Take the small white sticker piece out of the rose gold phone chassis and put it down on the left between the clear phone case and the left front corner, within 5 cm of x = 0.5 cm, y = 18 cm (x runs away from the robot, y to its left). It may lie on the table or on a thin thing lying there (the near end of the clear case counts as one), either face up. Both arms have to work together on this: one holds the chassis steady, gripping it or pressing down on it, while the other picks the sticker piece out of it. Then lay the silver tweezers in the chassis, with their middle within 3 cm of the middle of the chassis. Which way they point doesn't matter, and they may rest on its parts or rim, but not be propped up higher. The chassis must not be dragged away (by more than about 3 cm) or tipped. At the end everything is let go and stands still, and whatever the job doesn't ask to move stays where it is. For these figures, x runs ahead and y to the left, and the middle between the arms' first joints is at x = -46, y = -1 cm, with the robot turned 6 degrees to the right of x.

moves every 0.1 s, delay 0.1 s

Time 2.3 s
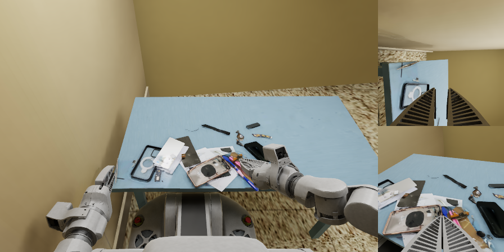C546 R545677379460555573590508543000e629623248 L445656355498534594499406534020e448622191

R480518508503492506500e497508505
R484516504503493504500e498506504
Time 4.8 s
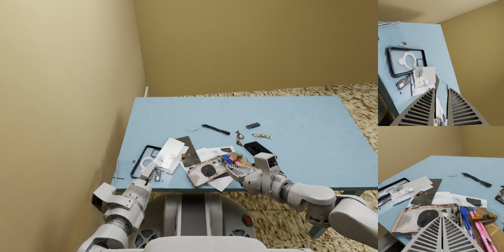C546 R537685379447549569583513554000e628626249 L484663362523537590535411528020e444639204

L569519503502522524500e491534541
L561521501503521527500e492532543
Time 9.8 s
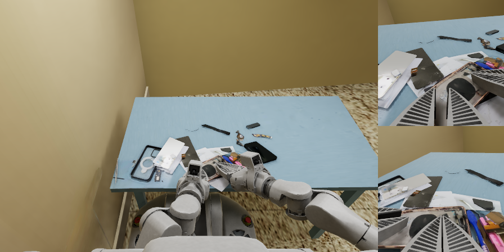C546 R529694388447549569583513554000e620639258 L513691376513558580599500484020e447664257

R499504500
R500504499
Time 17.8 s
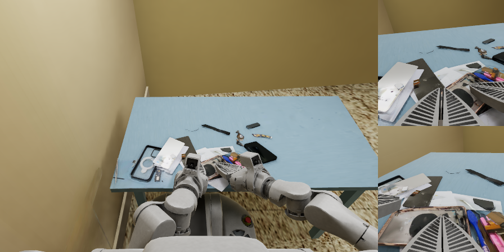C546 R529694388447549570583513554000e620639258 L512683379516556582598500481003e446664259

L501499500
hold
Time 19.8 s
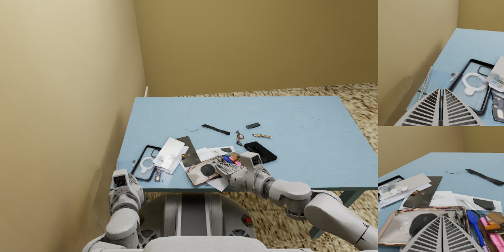C546 R529694388447549570583513554000e620639258 L449688369477552582596498528003e440654224

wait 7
L500505500
L500509500
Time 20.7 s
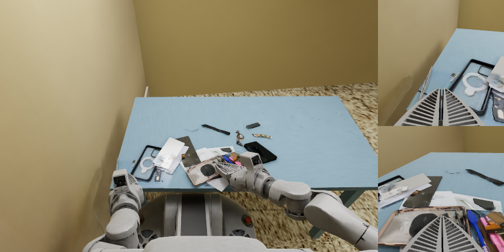C546 R529694388447549570583513554000e620639258 L449688369477552582596498529003e440654224

L501511500
L501510500
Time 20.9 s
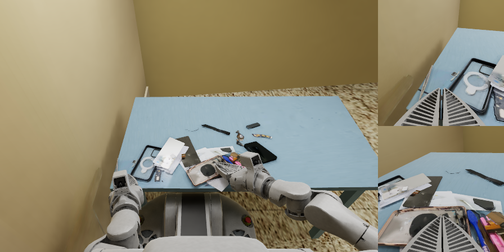C546 R529694388447549570583513554000e620639258 L449690369476552582596498529003e440653224

L501506500
L501505500
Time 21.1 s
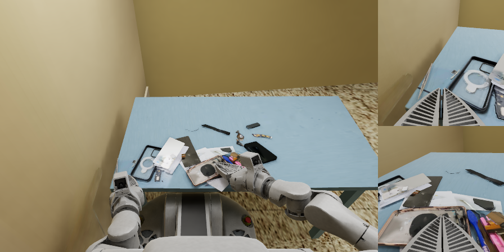C546 R529694388447549570583513554000e620639258 L449691369476552582596498529003e439653224

L501506500
L501507500
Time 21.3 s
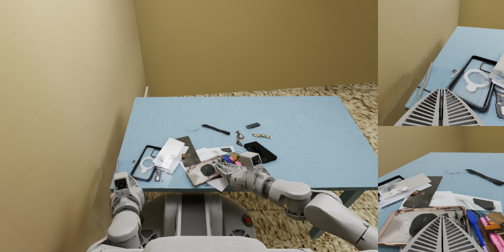C546 R529694388447549570583513554000e620639258 L449692369476552582596498529003e439653224

L501507500
L501506500
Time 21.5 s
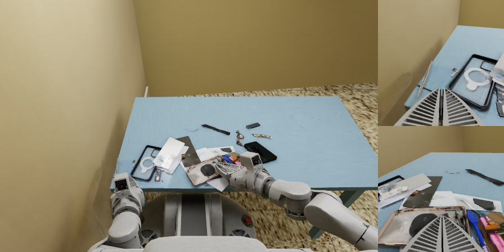C546 R529694388447549570583513554000e620639258 L449693369476552582596498529003e439653223

L501503500
L501502500
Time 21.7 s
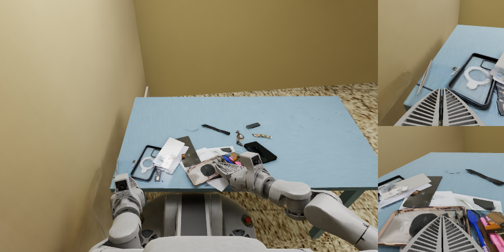C546 R529694388447549570583513554000e620639258 L449693369476552582596498529003e439653223

L501501500
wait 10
R500496499 L500500500500500500518
R500492499 L500499500500500500518
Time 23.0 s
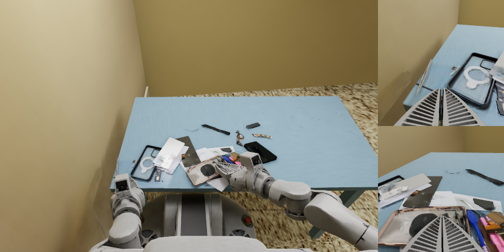C546 R529694388447549569583513554000e620639258 L449694369477552582596498529009e439653223

R502487499 L499495500500500500512
R503482500 L499490500
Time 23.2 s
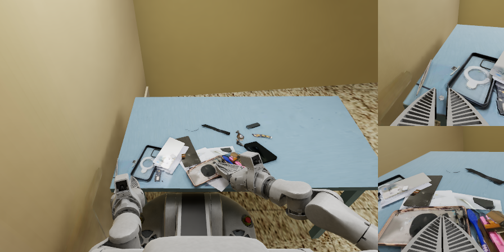C546 R529693388447550569583513554000e621638258 L449693369477552582596498528020e439653223

R503481500 L498488500
R505484498 L494490504500501500500
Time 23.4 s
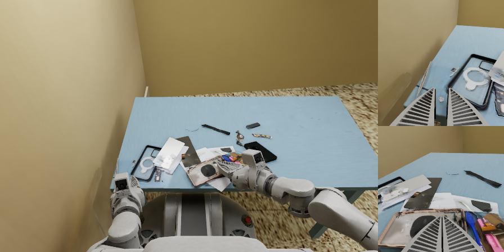C546 R530690388447550569583513554000e622636258 L449691369477552582596498528020e439653224

R507485498 L490491507
R506485497 L490491509502501500500
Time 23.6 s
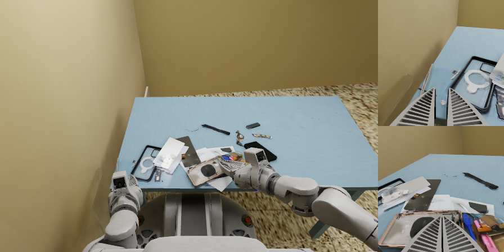C546 R533689387448550569584513553000e624634258 L447690370478552582596498527020e438653224

R502487498 L495494506
R502488498 L494496507
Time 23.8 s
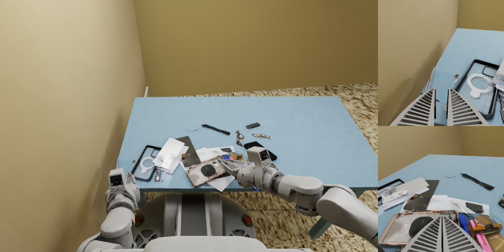C546 R534687387448551569584513554000e625633257 L446688371478551583596498527020e438654225

R504485498 L491498509501501499500
R505484497 L489498511501502500500
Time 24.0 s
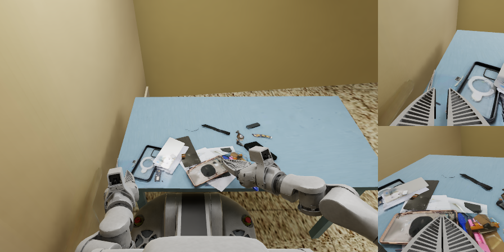C546 R536685386448550569584512553000e626631256 L444688373479551583596497526020e437654226

R502489497 L493499507
R502490497e499500493 L494500507
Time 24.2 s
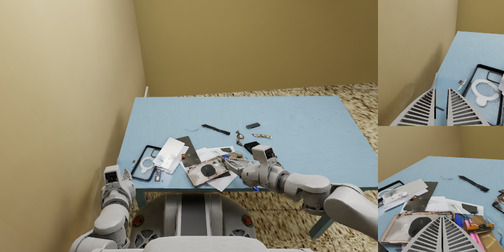C546 R537685386448551569584513554000e626630255 L442688375479550584597498525020e436654227

R503487499e498501492 L493501507501501500500
R504489497 L492501508
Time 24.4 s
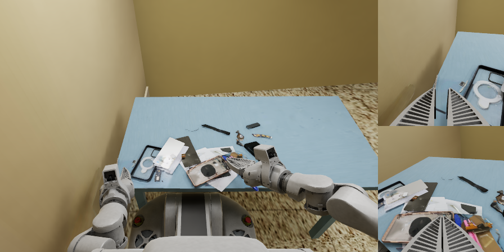C546 R539683385448550569583513554000e626630254 L441688376480550584597498524020e435654227

R503490497 L492500507501501500500
R502491498 L494499507
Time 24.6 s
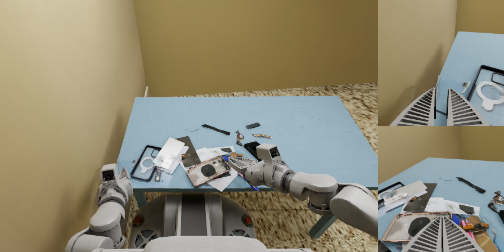C546 R540681385448550569584512554000e627629253 L440689377480550584597498524020e434654228

R499493499 L495500506
R497494500 L496501505
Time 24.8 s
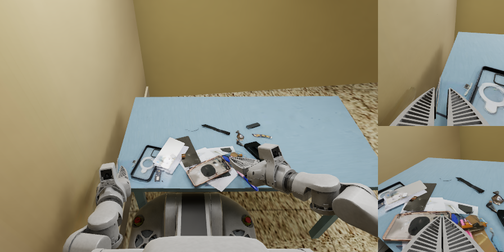C546 R541681385448550569583513554000e627629252 L439689378481550585597498523020e433654228

R497494500 L496502505
R497494500 L496501505
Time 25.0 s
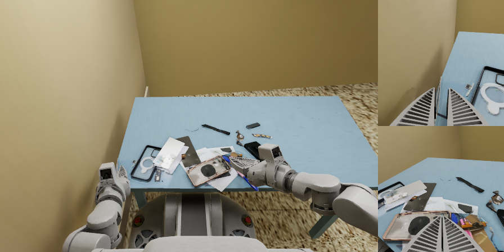C546 R541681384448550569583513554000e627629252 L438690378481550584597498523020e433654229

R497493501 L496501505
R496493502 L497500504
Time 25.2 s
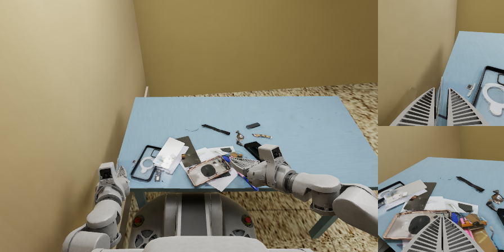C546 R540681384448550569583513554000e627629252 L437691379481550584597498523020e433655230

R497495501 L497500504
R498495501 L497500504
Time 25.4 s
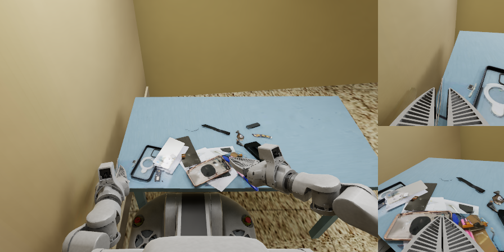C546 R540681384448550569583513554000e627629252 L437691380481550584597498523020e433655230

R499496501 L497499504
R500498501 L498500503
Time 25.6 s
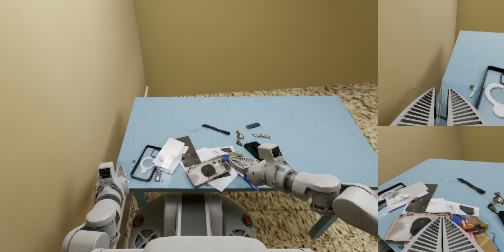C546 R540680385447549569583513554000e627629252 L436691380481550584597498523020e432655230

L499501502
L499501502
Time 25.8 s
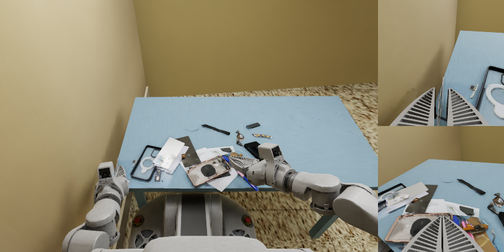C546 R540680385447549569583513554000e627629252 L436692380481550584597498523020e432655230

L499501501
L499501501
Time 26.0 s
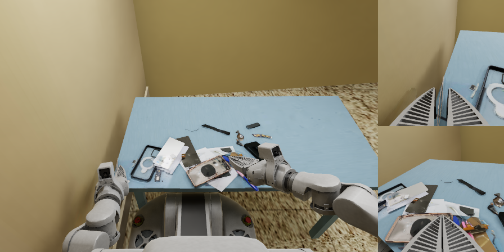C546 R540680385447549569583513554000e627629252 L436692380481550585597498523020e432655230

L499501501
L499502501
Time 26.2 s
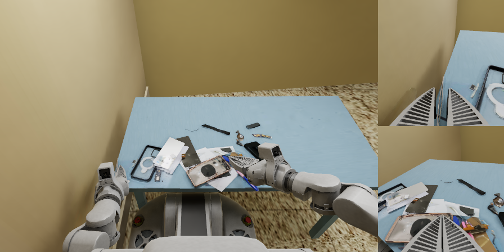C546 R540680385447549569583513554000e627629252 L436693381481550585597498523020e432655230

L499502501
L499502501
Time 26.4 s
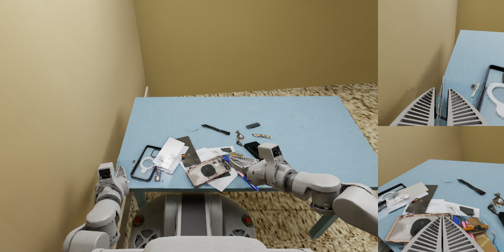C546 R540680385447549569583513554000e627629252 L436693381481550585597498523020e432655230

L500501501
hold
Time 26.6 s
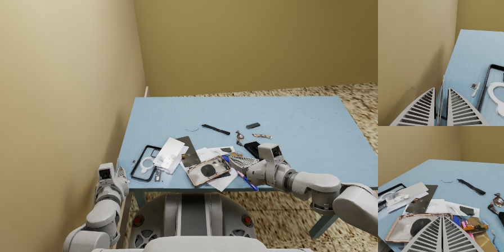C546 R540680385447549569583513554000e627629252 L436694381481550585597498523020e432655230

hold
hold
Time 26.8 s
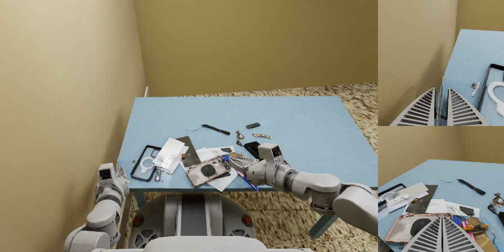C546 R540680385447549569583513554000e627629252 L436694381481550585597498523020e432655230

hold
hold
hold
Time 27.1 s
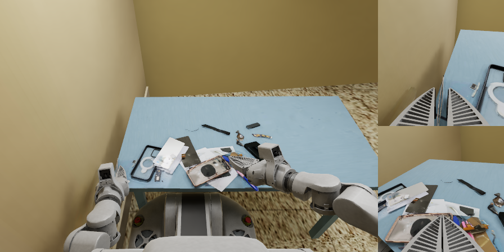C546 R540680385447549569583513554000e627629252 L436694381481549585597498524020e432655230

hold
L500501500500500500495
L500501500500500500495
L500500500500501500493
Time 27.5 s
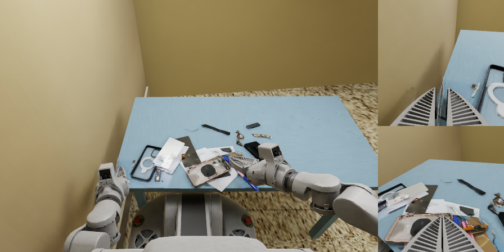C546 R540680385447549569583513554000e627629252 L436694381481549585597498524015e432655230

L500500500500501500494
L499500500500500500495
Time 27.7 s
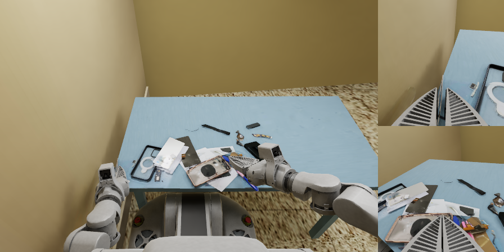C546 R540680385447549569583513554000e627629252 L436694381481550585597498523008e432655230

L500499500500500499495
L499499500500500499495
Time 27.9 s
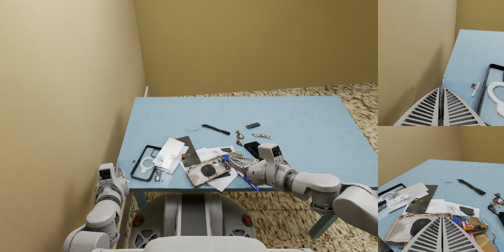C546 R540680385447549569583513554000e627629252 L436694381481549585597498523004e432655230

hold
hold
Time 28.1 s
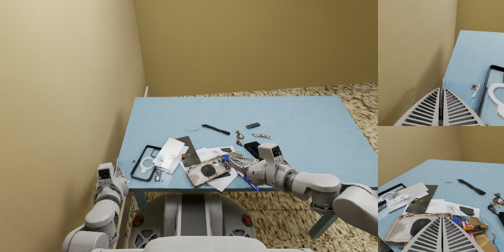C546 R540680385447549569583513554000e627629252 L436693381481549585597497523004e432655230

hold
L501494500500500500507
L500487500
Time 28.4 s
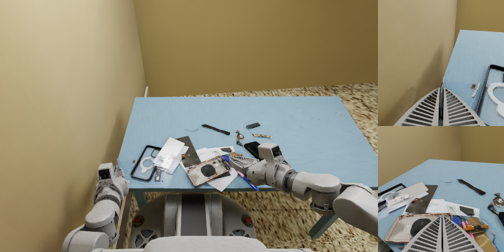C546 R540680385447549569583513554000e627629252 L436693381482550585597497523004e432655230

L499475501
L499468501
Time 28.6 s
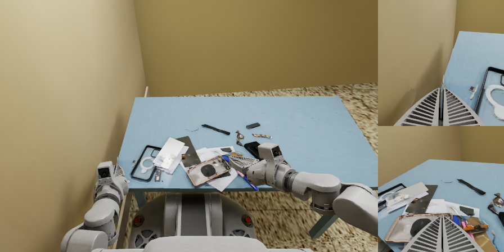C546 R540680385447549569583513554000e627629252 L436689381482550585597497523004e432655231

L499477501
L499491501
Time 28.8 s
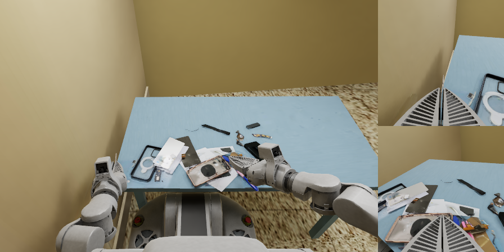C546 R540680385447549569583513554000e627629252 L436684381482550585597497523004e433656232

hold
hold
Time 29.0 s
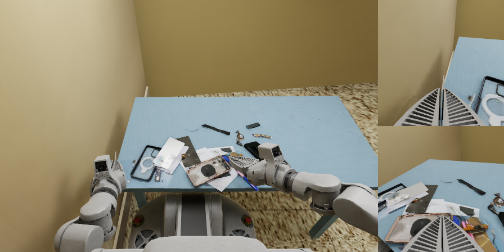C546 R540680385447549569583513554000e627629252 L436683381481549585597497523004e433656233

hold
L510500503500502500500e500501503
L539501511501508499500e500505512
L575503519501515498500e500508524
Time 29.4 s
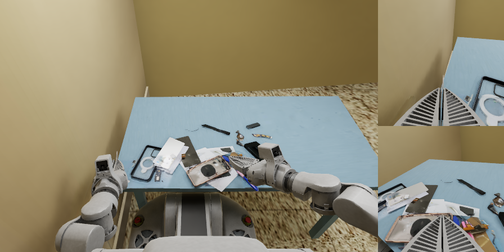C546 R540680385447549569583513554000e627629252 L443684382486550586598496518004e433657235

L604501522501521497500e500511535
L621498516501526498500e501511542
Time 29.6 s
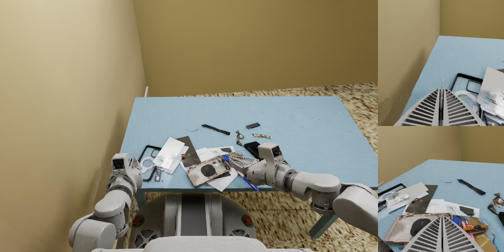C546 R540680385447549569583513554000e627629252 L464685386500549587600493504004e433659241

L627499504501528501500e501509543
L619502493502527503500e501507541
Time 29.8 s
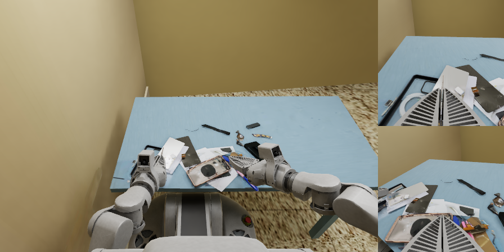C546 R540680385447549569583513554000e627629252 L490685387518549585598493483004e434661249

L601504485502524503500e500504536
L575505483501519504500e500502529
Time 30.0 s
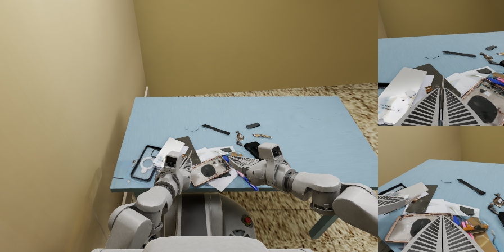C546 R540680385447549569583513554000e627629252 L512686383532549581594494466004e434662256

L543502489501511503500e501501519
L515501496501504502500e500500509
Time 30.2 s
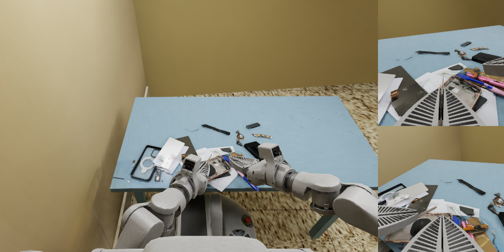C546 R540680385447549569583513554000e627629252 L522686380539549578590496458004e435662260

L502501500
hold
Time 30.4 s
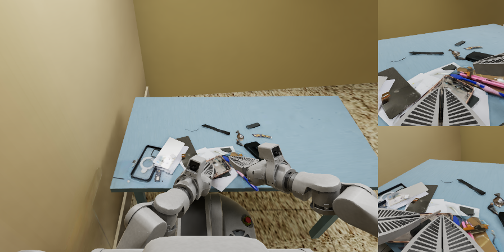C546 R540680385447549569583513554000e627629252 L523687380539549578590497457004e434662261

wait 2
L500504501
L500507501
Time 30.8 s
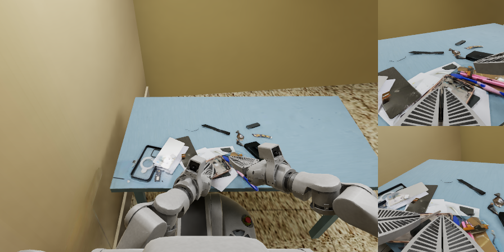C546 R540680385447549569583513554000e627629252 L523687380539549578590497457004e434662261

L500508500
L500507499
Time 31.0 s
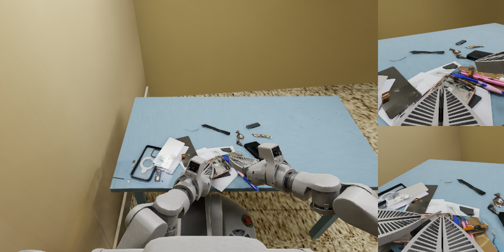C546 R540680385447549569583513554000e627629252 L523688381538549578590498457004e434662261

L501505498
L501505498
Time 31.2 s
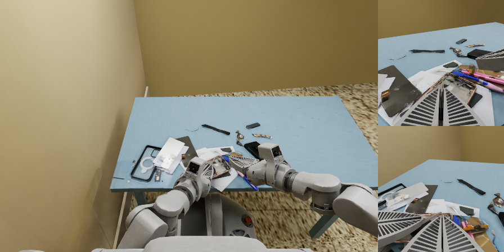C546 R540680385447549569583513554000e627629252 L522689381538549578590498457004e433662260

L501505499
L501506499
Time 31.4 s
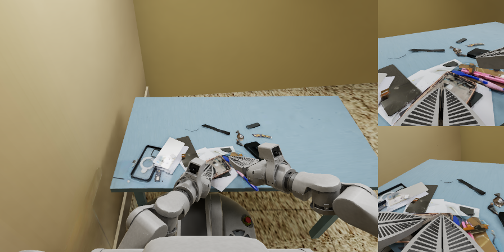C546 R540680385447549569583513554000e627629252 L523690381538549578590498457004e433662260

L501505499
L501504499
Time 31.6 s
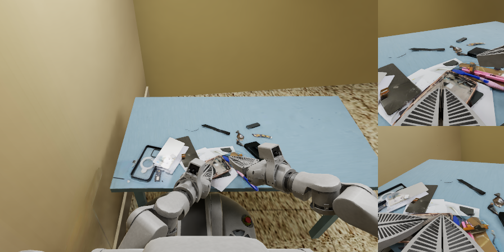C546 R540680385447549569583513554000e627629252 L523691381538549578590498457004e433662260

L501502499
hold
